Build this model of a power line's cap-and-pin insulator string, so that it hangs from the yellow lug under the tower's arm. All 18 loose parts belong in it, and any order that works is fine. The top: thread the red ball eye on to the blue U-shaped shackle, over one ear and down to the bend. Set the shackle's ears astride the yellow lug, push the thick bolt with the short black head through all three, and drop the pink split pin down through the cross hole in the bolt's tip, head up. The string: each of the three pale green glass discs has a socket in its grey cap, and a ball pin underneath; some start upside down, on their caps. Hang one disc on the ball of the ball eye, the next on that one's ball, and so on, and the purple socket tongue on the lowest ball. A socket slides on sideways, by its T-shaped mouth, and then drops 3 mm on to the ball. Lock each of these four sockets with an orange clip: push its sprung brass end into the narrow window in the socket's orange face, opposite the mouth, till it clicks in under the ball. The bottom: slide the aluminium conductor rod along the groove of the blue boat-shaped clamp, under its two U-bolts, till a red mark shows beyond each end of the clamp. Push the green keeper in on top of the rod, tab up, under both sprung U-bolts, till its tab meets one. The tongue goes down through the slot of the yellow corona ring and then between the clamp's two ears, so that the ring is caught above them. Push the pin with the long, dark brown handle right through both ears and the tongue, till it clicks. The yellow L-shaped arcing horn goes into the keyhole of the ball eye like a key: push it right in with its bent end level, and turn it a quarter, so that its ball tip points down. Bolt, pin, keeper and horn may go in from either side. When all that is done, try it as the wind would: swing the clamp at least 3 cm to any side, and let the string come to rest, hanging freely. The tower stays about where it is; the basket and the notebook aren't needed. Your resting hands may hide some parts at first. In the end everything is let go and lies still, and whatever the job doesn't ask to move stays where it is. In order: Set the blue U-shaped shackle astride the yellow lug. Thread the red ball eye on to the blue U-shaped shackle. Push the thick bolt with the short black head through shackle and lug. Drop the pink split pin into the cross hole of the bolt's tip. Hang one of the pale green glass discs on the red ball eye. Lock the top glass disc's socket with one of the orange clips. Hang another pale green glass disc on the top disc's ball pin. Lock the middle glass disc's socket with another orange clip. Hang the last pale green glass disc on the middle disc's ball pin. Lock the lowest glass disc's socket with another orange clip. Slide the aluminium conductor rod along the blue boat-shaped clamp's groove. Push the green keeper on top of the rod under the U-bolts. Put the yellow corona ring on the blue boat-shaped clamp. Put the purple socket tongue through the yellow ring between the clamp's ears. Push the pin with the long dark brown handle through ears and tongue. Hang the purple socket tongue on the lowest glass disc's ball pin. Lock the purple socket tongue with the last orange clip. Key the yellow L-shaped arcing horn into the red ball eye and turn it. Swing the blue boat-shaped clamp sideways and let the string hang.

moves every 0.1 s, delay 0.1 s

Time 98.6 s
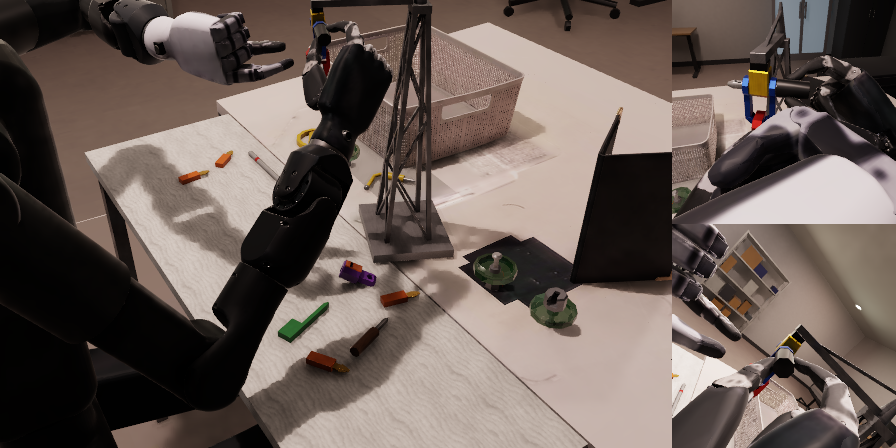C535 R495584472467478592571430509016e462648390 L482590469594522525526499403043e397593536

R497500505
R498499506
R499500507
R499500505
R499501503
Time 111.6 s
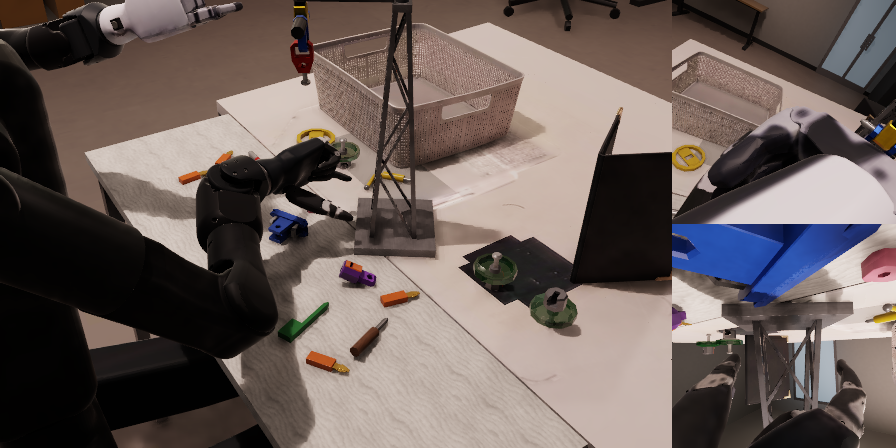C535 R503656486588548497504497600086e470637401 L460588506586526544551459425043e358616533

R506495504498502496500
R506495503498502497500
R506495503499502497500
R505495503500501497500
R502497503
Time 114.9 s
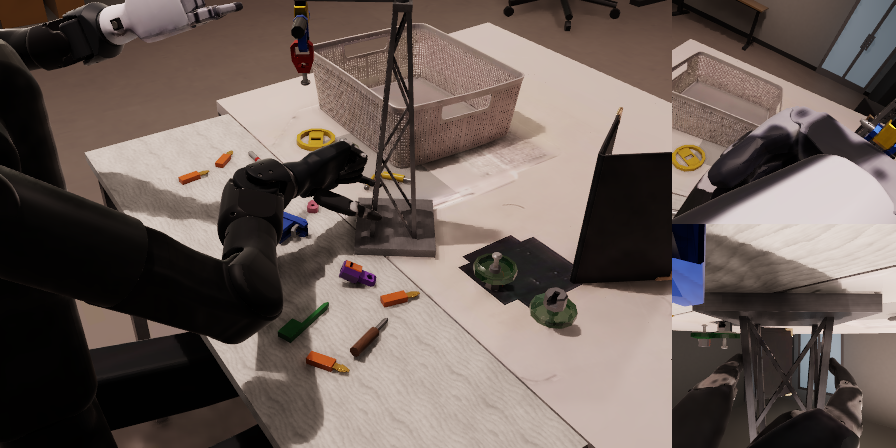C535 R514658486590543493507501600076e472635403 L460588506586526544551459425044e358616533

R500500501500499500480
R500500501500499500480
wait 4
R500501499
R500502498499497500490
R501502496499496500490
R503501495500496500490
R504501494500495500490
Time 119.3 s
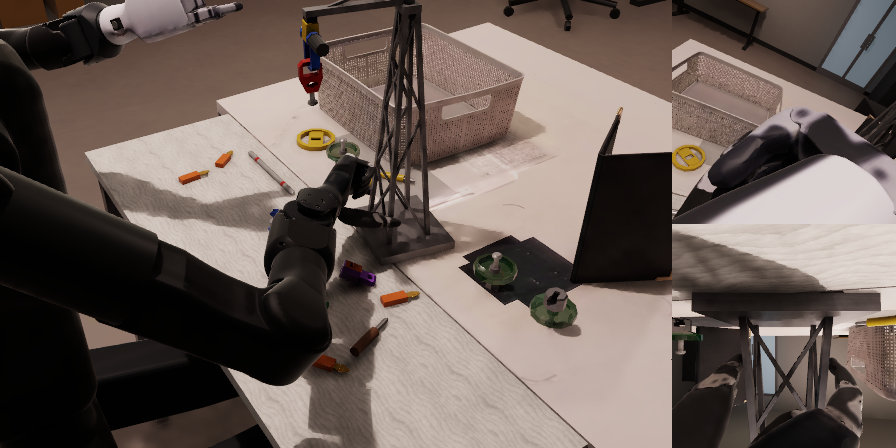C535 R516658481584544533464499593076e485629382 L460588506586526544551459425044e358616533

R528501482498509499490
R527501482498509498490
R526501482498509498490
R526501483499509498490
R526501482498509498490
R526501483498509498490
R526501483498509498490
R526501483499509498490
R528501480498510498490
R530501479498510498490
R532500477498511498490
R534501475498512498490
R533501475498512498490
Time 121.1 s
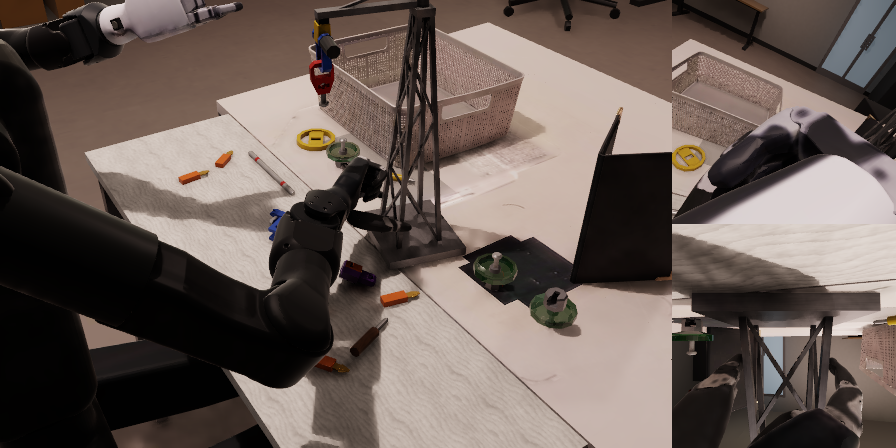C535 R521658478585544528469499595076e486628381 L460588506586526544551459425044e358616533

R528500478498511498490
R528500479498510498490
R526500480498509498490
R526500481498509498490
R526500481498509498490
R526501480498509498490
R525501480498509498490
R525501480498509498490
R521500484499507498490
R517500488499506498490
R515500489499505499490
R513500491499504499490
R511500492499504499490
R509500494499503499490
R508500494
R506500496499502500490
R504501498499501500490
R504500498
R505499497
R505499497
R505499497500502499521
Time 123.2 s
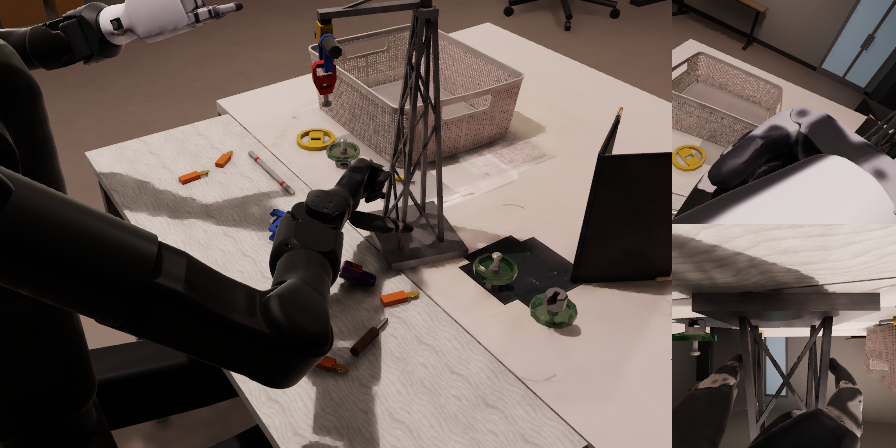C535 R521658478585545527470499596076e486628381 L460588506586526544551459425044e358616533

R505499498500501499521
R504500498499501500513
R501500499
hold
hold
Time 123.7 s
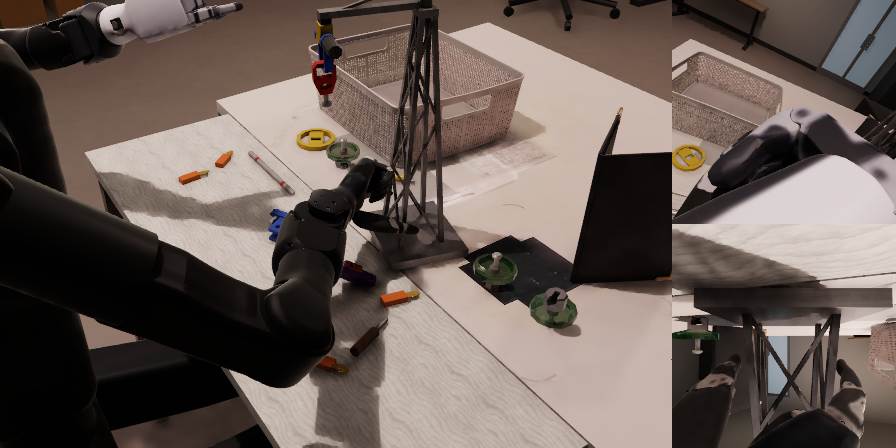C535 R523657477586544526472499596086e486628381 L460588506586526544551459425044e358616533

hold
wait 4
R492499498 L508509510495498504489
R484497496 L515518520489496507489
R484497497 L515517520490495507500
R482499490499500502500 L515519518490495507500
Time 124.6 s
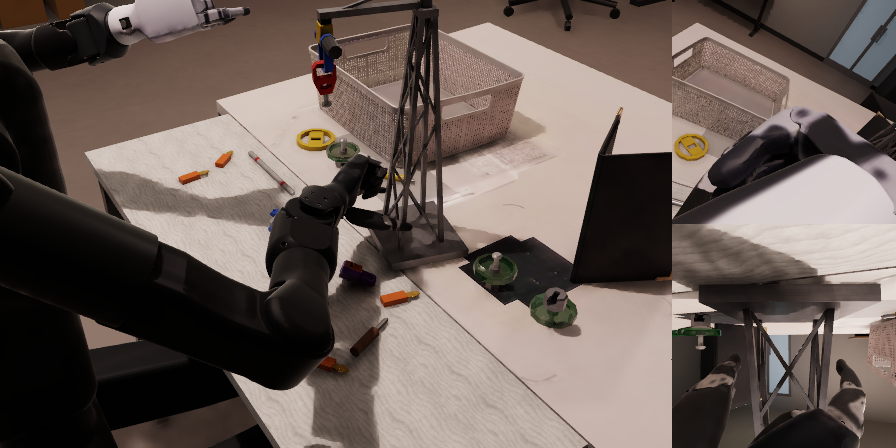C535 R520656477586544526472499596086e486628380 L463592510583534544556455430039e359617533

R479497484500501504500 L516522519488496508500
R482497487501500504500 L513519516490497507500
R493503477502502508500 L512519515491496507500
R502507466504504512500 L513522515489496508500
R506508465503505510500 L513521513490496507500
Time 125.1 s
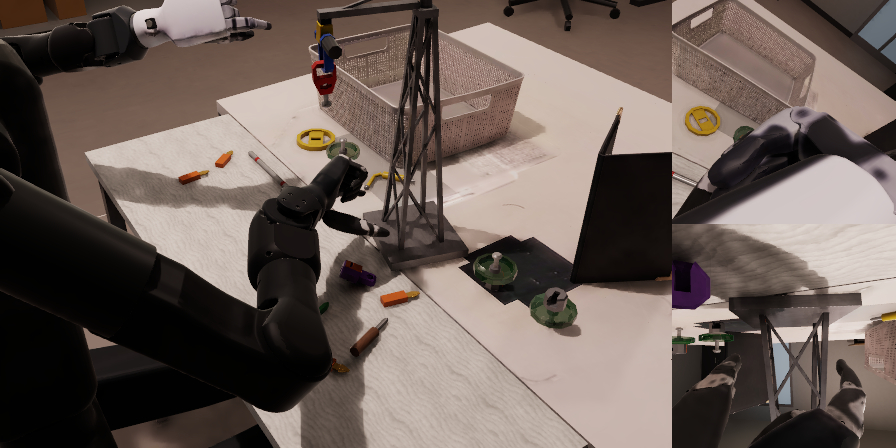C535 R512654470582552526473495596086e486630373 L469601518575551541565451442039e363619532

R505507463503504510500e500498465 L512520512490497507500
R502504461504504512500e499496462 L512522511489497507500
R504502460504504510500 L511522512490496507500
R503500459504504510500 L511522509490497508500
R499499458504504511500 L510523507489498508500
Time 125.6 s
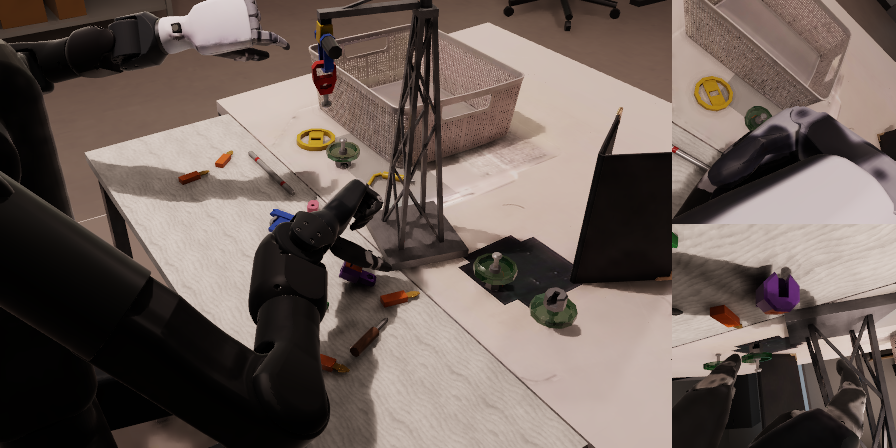C535 R512656453570566525482483597086e485629356 L475613523565568534575450456039e369622531

R499498458504504509500 L510522508489497507500
R497496458503504509500 L510523506489497508500
R494494458503503509500 L510524504489498508500
R494492460504503508500 L509522504490498507500
R492491461503502507500 L508523503490498508500
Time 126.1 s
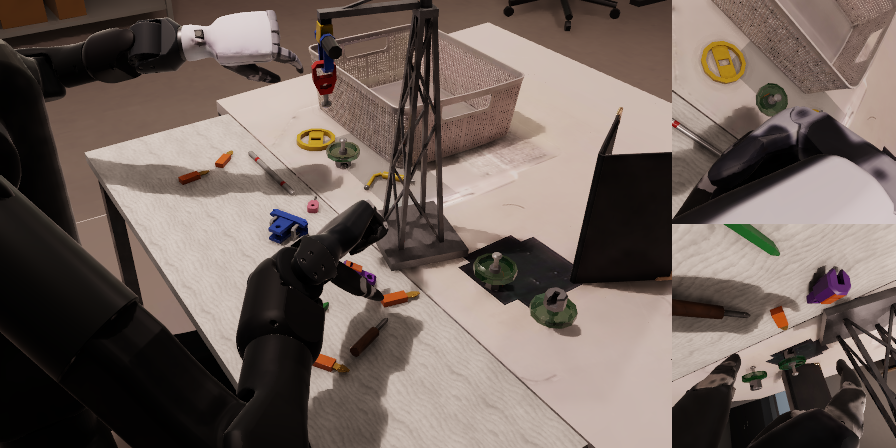C535 R510652437561575527490474596086e482625340 L479622526555580523582453468039e373624531

R489490462502502507500 L508524501489498509500
R488488464502501507500 L508522500489499508500e512508495
R486487466502500506500 L508523499489499508500e513508494
R484486466502500506500 L508525498487498508500
R485488472501500505500 L506520498490498507500
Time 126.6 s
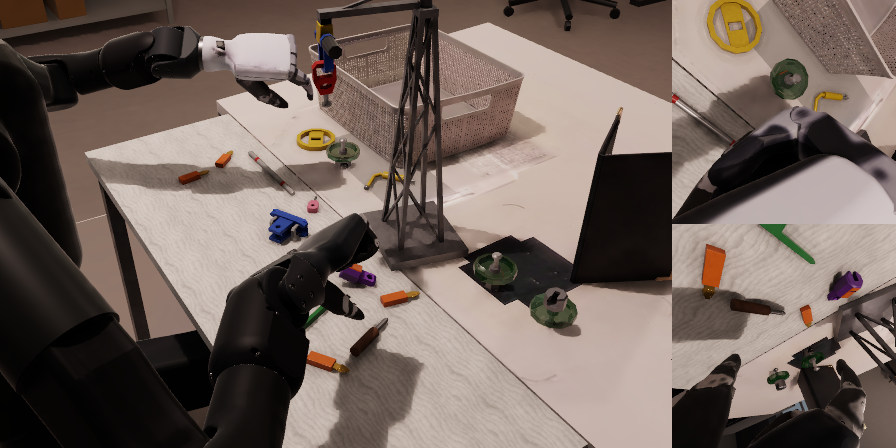C535 R502645421549581532494466594086e477617323 L482636526541591506590461480039e379627529

R493495482 L507522495489499508500
R499500492e494500494 L507526492485500510500
R501500497e495505498 L507529489484500512500
L507528488484499512500
R499503499 L507525484484500511500
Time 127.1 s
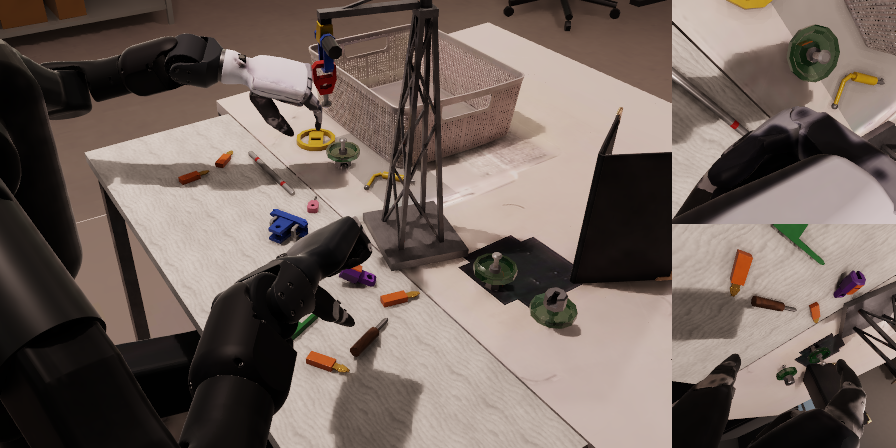C535 R501642416549581532495466594086e474613318 L485647522527595485595471488039e384629527

R499502500 L507524482484501511500
L506523480484501512500
L506521480484501512500
L504511487491501506500
L504508488492501505500
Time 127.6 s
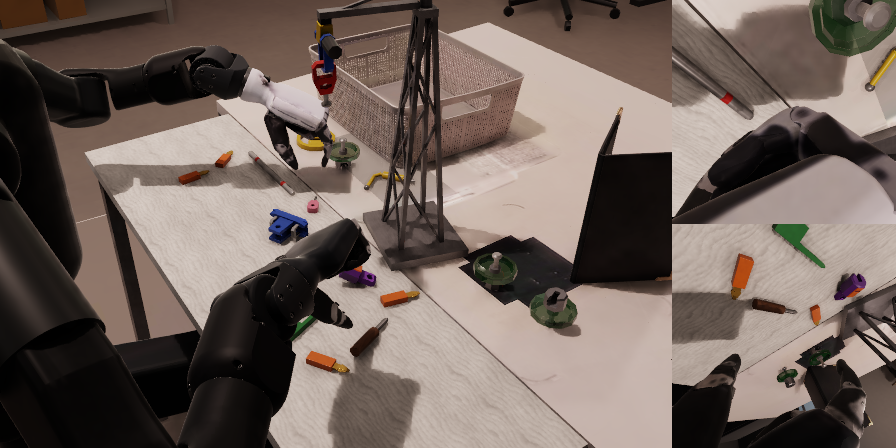C535 R501643416548582532495466594086e474614318 L487658513509591459599487493039e393630524

L502509486490501506500e509497499
L502510485490501507500e510496499
L502507492495500505500
L502504494495500504500
L502503493494500503500
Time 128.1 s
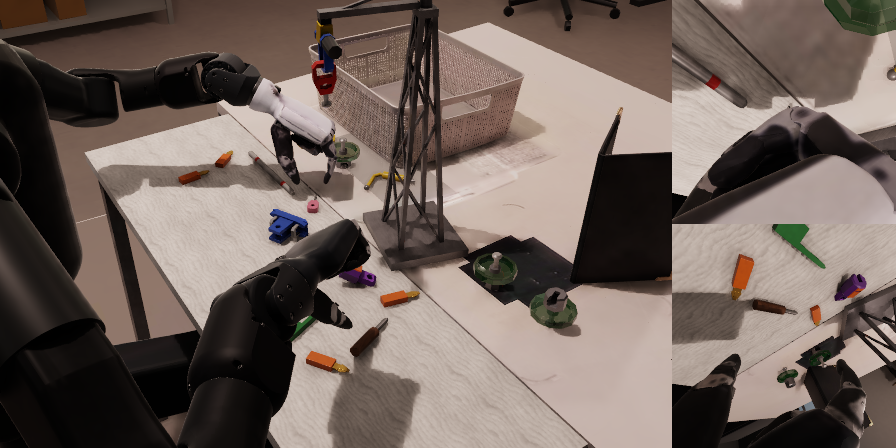C535 R501643416548582532495466594086e474614318 L488661507500585447600495493039e397630523

L501504493495500503500
L501504492495501503500
L501503492495501503500
L501503493495501503500
L501503493496501503500
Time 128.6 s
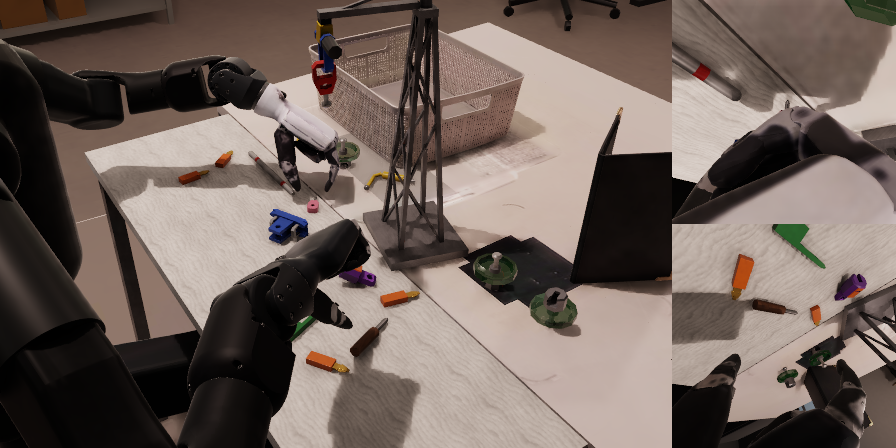C535 R501643416548582532495466594086e474614318 L488663504497580441600499492039e399630522

L501502496498500502500
Le501496502
Le500496503
hold
L500499504
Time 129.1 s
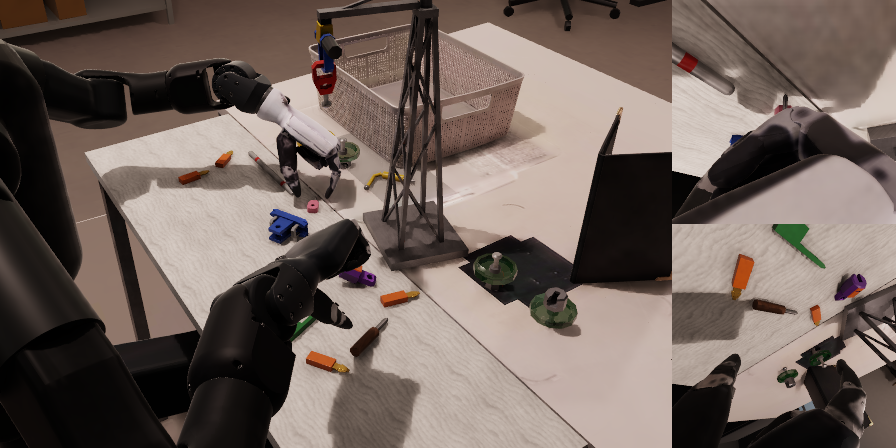C535 R501643416548582532495466594086e474614318 L488664501494579438600501491039e400630521

L500499503
L500499502
hold
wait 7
L500506499
L499511497
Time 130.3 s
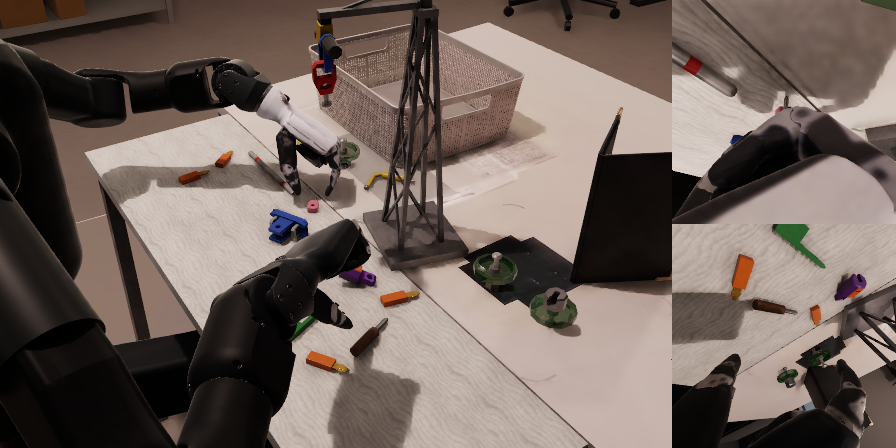C535 R501643416548582532495466594086e474614318 L488663502495578438600500492039e400630521

L498512496
L498512496
L499511495
L499509495
L499509495
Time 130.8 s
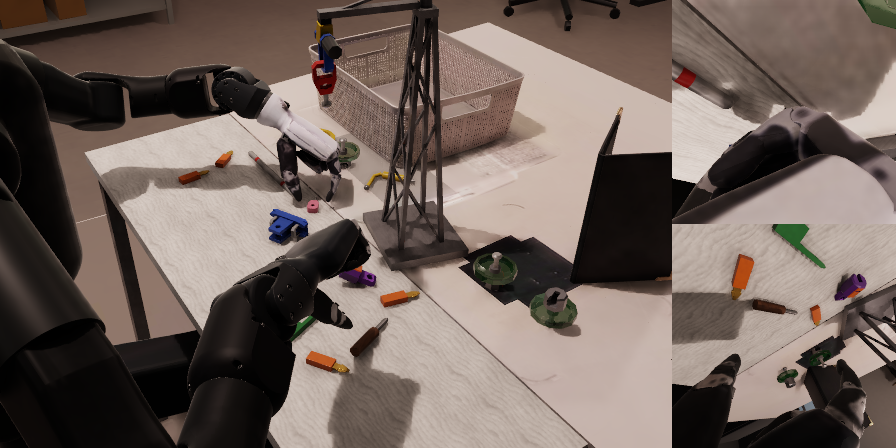C535 R501643416548582532495466594086e474614318 L488667502495578438600500493039e400631521

L499509496
L499508496500501500487
L498507497500501500487
L499505497500501500488e498498502
L499505498500500500495e499497503
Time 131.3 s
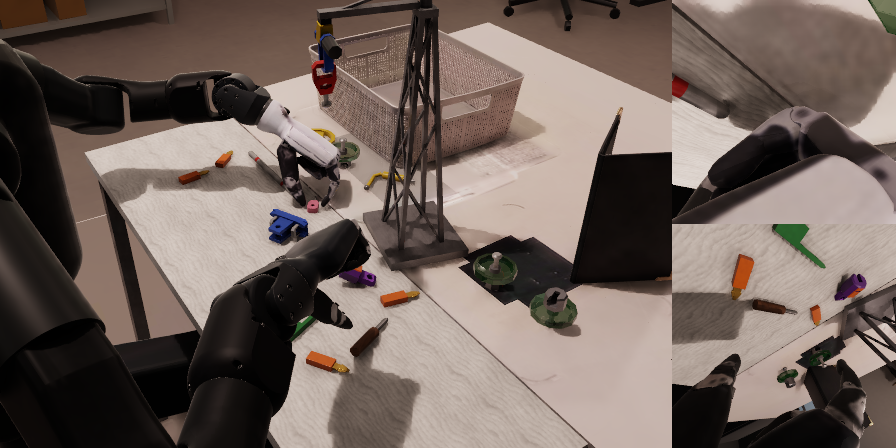C535 R501643416548582532496466594086e474614318 L489669501496578438600499492022e399632520

L498505499501501501490
L498504500501500501492
L499502499
L499502499
L499502500
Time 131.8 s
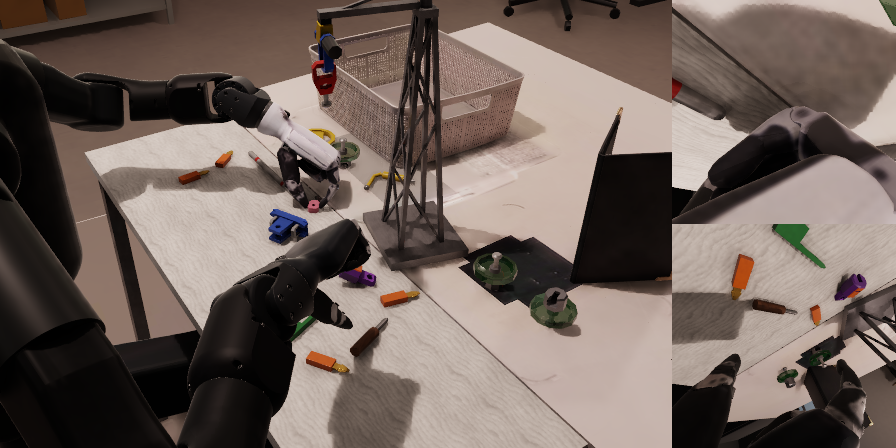C535 R501643416548582532496466594086e474614318 L489669500496578438600499492016e399631521

L498503500
L499502499
L499502499
L499502500
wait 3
L500490500
L500479501
L505465497496499496500
L513452493492498491500
L516444489489498489500
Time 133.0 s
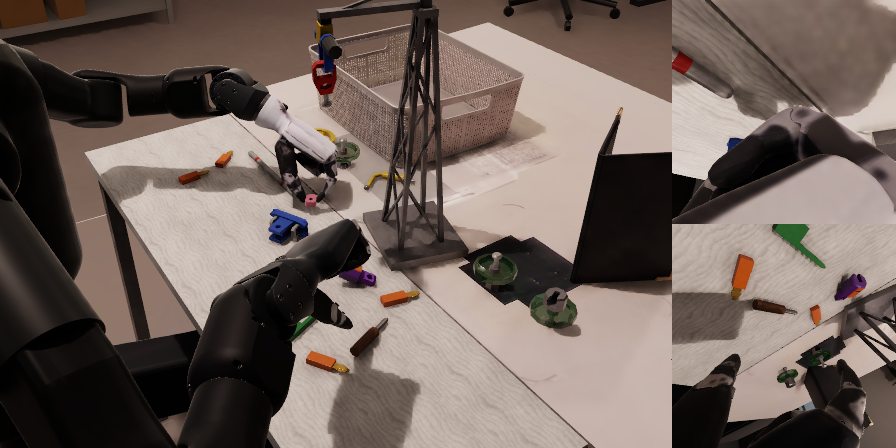C535 R501643416548582532496466594086e474614318 L488663499496576435600499493016e399630522

L516442487488498488500
L514440487487499488500
L511440486487499488500
L508439486487499489500
L506439484487500490500
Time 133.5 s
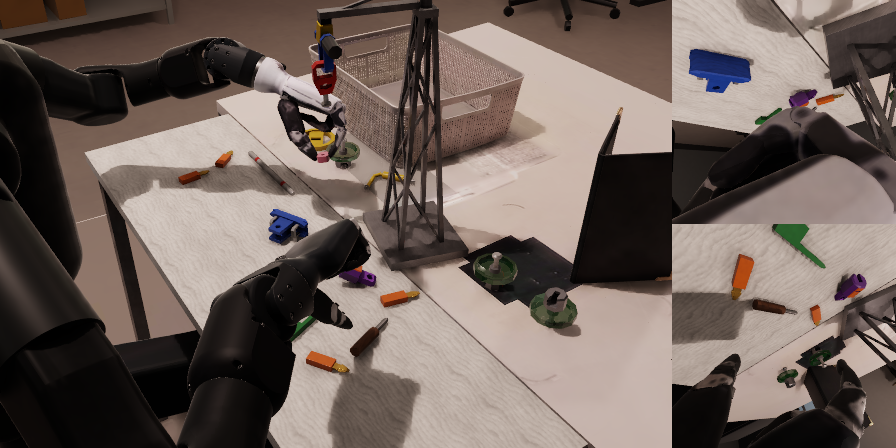C535 R501643416548582532496466594086e474614318 L494636492511558419598480499016e401628522

L503439485486500491500
L500438485486500491500
L498439487485500491500
L496439488484500491500
L497442494483498492500
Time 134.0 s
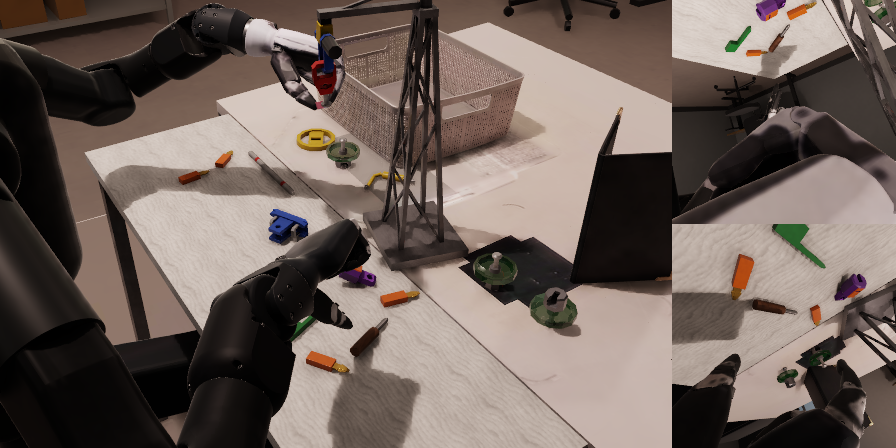C535 R501643416548582532496466594086e474614318 L494610485517534407595470506016e403628521

L497445499482497492500
L498450505481496493500
L498453509481495494500
L498457512482493495500e485476523
L498461514483493497500e479466531
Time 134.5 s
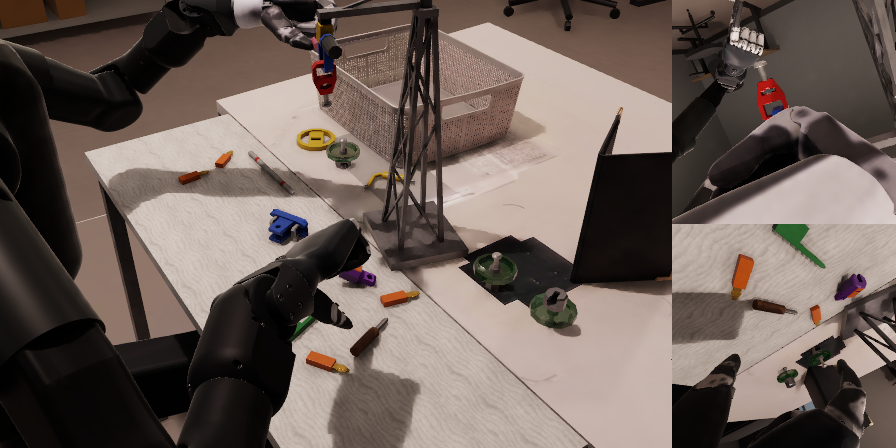C535 R501643416548582532496466594086e474614318 L493587486525497403591466525016e404626522

L497469520486492500500
L497469519485492500500
L499471512485493500500e490475515
L500474508485493501500
L502477492485494499500
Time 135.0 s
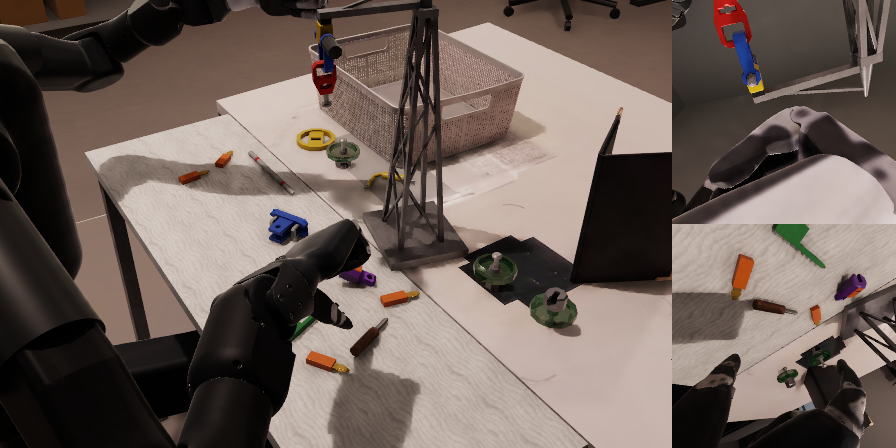C535 R501643416548582532496466594087e474614318 L493576493537472411587478543016e398616530

L504478477484495497500
L503486463484497498500
L501491459486498499500e525504488
L499493463489499500500e522501489
L498492477494501499500
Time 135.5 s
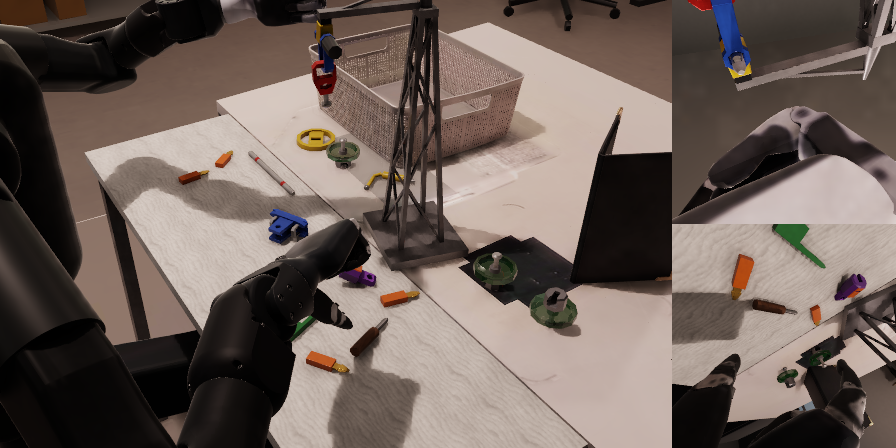C535 R501643416548582532496466594087e474614318 L495571482547450428581493558016e405616527

L497493482495501499500
L497497486494499500500e508494499
L496498483494500500500e508491500
L496498484496500500500
L497496490
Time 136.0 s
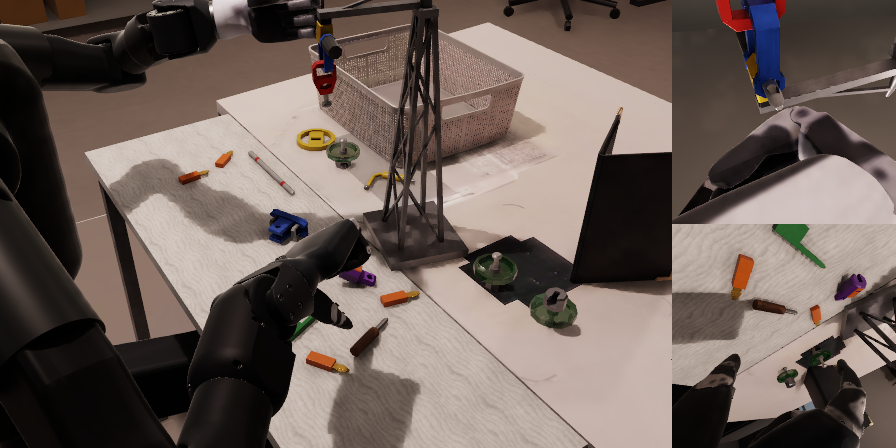C535 R501643416548582532496466594087e474614318 L494571476549445433580498560016e409615525

L498498494e501488504
L499501498e497485508
L500503501
L500503502
L499501501
